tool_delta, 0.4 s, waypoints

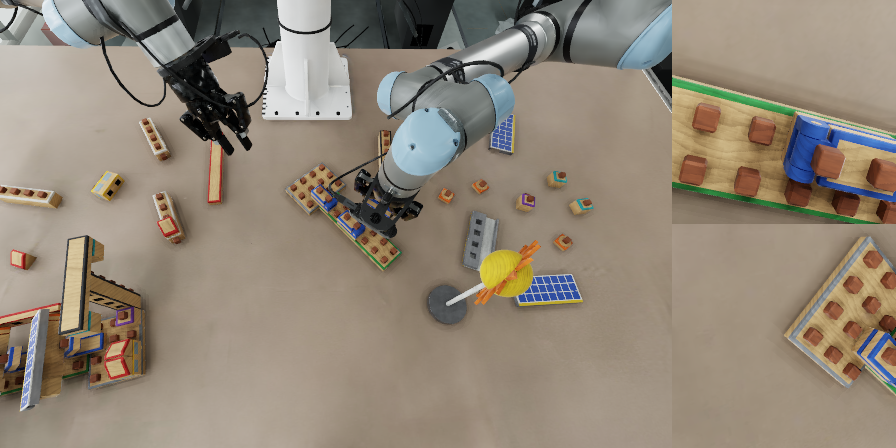R -170 498 407, 41 86 -31, 89 -45 -7, 43. L 126 598 335, -3 97 22, -85 -14 50, 64. Camera 697, 5 90 43, 100 -5 0

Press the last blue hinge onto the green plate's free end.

R477514463468461580499 L566646432483474445459
